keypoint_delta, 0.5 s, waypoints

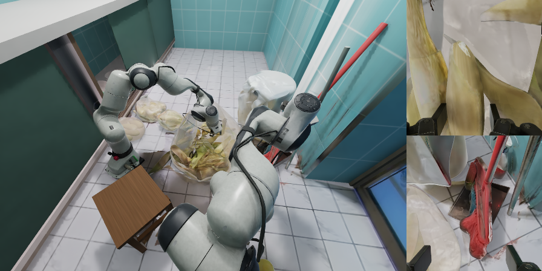R 371 581 524, 23 88 42, 85 2 -52, 88. L 85 927 879, 10 92 37, -25 38 -89, 54. Camera 983, 0 74 67, 100 0 0

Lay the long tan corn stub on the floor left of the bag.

L501500500510485537489516463
